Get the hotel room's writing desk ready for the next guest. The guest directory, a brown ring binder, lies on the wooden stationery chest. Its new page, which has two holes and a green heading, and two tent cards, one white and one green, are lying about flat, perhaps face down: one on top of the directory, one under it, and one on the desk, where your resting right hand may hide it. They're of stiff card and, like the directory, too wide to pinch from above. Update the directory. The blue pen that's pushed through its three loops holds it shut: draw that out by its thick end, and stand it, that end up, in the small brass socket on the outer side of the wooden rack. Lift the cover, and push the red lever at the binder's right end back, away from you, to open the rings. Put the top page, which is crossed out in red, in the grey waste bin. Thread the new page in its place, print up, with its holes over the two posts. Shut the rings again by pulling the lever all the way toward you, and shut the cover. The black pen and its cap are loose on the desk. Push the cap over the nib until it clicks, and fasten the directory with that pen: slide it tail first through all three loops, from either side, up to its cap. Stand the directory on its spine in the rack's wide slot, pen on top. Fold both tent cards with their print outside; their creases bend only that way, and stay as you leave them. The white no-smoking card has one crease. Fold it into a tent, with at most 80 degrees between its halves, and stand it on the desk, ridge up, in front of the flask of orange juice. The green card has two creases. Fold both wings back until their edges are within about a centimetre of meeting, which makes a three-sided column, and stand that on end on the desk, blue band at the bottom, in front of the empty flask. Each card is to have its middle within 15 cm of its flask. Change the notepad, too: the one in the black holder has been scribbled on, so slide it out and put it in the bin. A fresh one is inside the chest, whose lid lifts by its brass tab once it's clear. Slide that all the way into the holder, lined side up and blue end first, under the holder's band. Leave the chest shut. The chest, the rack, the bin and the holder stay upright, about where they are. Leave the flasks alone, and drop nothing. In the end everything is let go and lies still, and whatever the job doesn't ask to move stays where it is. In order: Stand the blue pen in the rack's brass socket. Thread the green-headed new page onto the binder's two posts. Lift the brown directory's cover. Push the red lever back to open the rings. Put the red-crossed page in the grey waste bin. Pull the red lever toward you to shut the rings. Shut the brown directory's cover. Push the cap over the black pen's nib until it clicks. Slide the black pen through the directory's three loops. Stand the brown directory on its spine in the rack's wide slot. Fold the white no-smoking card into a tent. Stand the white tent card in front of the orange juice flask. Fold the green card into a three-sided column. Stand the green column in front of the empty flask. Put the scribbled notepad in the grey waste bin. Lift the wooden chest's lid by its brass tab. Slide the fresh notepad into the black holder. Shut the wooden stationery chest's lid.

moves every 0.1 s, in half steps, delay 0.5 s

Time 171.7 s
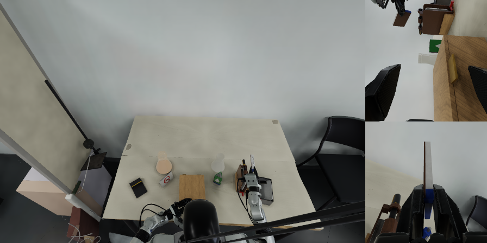C547 R593721372520495598589459479009e588734283 L511750335588503547499600495077e446739276

R531578457481502529493 L506502489
R517568480492500511493 L504502490
R513564487 L503500494
R510560493 L501498496
R508558494
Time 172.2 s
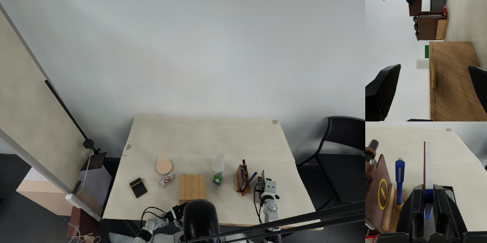C547 R609738358522537590598494479009e588732277 L512755334590502544497600501077e448742277

R506540494
R506520494
R504506496
R506506494
R506504494
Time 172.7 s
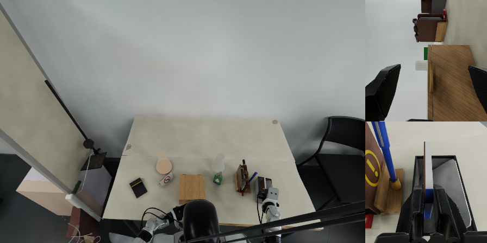C547 R611752355518543588598503479009e586734274 L513755332590502543498600499077e448742277

R506504494
R504504496
R504502496
hold
hold
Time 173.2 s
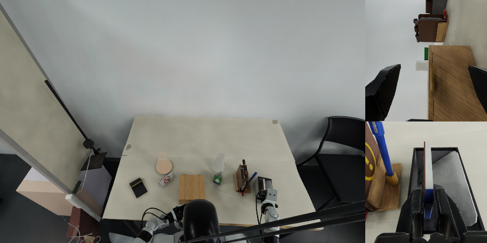C547 R611755355518543588598502479009e585736274 L513755332590502543499600499077e448742277

hold
hold
R501500499500502500517 L499498513497498497460
R500500500500502500517 L497494525496496496460
R500500500500500500513 L496498541494498497464
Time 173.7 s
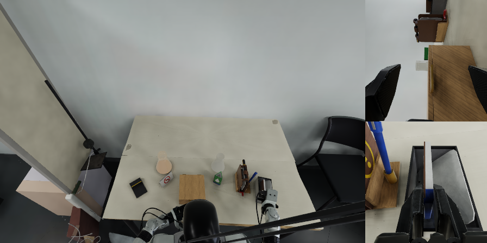C547 R612755354518544588598501479009e585735273 L513755332590502543499600499077e448741277

L499502547496498499484
R496480487 L500492534493500499494
R493462473 L500478517489500497500
R488446466 L499452513472500495500
R487438468 L500430517460498489500
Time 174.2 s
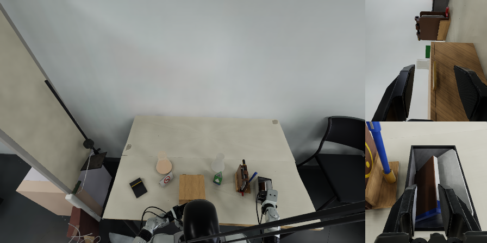C547 R612756354519544588598501478024e585735273 L512754335590500544500600498039e448742278

R491456480 L499414530447496485500
R493478493 L498404540440492481500
R497494500 L498408548436492480500
L496414552433490482500
L495424559433488482500
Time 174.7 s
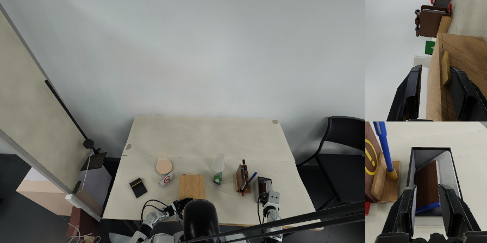C547 R611750349519545587598500478024e586733269 L512751340590505543501599485028e447741283

L494430564433488485500e511480572
L494440572432486487500
L492446576432484489500
L490460585431482491500
L490468588431482491500
